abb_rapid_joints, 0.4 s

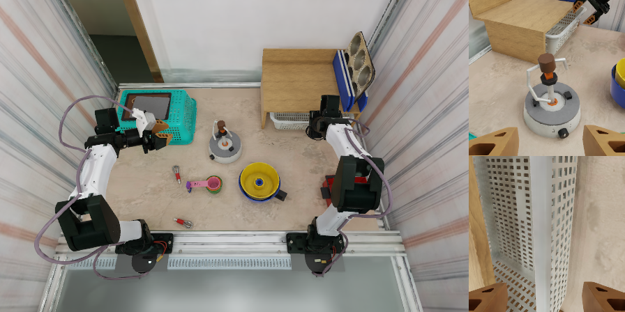R joints -4 95 66 -23 -2 88, 438 -332 125, 62 -2 -78, -78 2 -62, 44. L joints 11 75 58 -33 68 48, 321 207 246, 41 -87 -29, -90 -43 1, 38. Camera -168 -28 960, 48 1 -88, 0 -100 -1
T_ROB_R: MoveAbsJ [-3.7,94.6,66.4,-23.0,-2.0,87.9], vmax, fine, tool0;
T_ROB_R: g_MoveTo 44.3;
T_ROB_L: MoveAbsJ [10.8,75.5,58.1,-32.6,68.3,47.7], vmax, fine, tool0;
T_ROB_L: g_MoveTo 37.8;

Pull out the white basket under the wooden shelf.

T_ROB_R: MoveAbsJ [-3.8,99.5,66.1,-16.4,-2.2,88.1], vmax, fine, tool0;
T_ROB_R: g_MoveTo 44.5;
T_ROB_L: g_MoveTo 38.5;
